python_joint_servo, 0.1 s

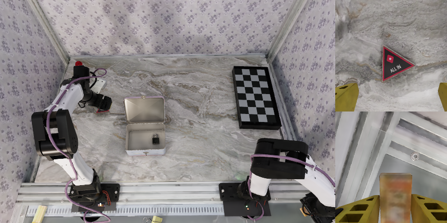R joints -114 76 43 -48 -9 -46, -70 -526 50, 8 -21 -97, -92 -38 1, 29. L joints 4 99 72 -43 6 22, 385 326 85, 33 -7 -94, -30 -95 -3, 79. Camera -175 0 952, 51 1 -86, 0 -100 -1
right.servo_j([-1.990, 1.319, 0.742, -0.831, -0.161, -0.797])
right.gripper.move(0.029)
left.servo_j([0.069, 1.732, 1.250, -0.759, 0.106, 0.392])
left.gripper.move(0.079)

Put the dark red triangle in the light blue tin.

right.servo_j([-1.987, 1.318, 0.747, -0.845, -0.162, -0.796])
right.gripper.move(0.021)
left.servo_j([0.093, 1.754, 1.215, -0.724, 0.153, 0.429])
left.gripper.move(0.080)
